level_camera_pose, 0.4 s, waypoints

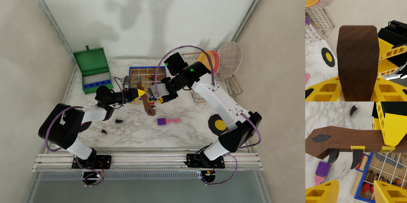R 39 585 377, -54 84 9, -40 -34 85, 39. L -40 611 407, 98 -12 16, -3 -90 -44, 21. Camera 854, 2 86 51, 100 -2 0
R510646344446584509460466585039 L490653352598488516497410456021

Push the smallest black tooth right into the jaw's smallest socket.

R509646345445583509460465585038 L490653352598489516497410457000
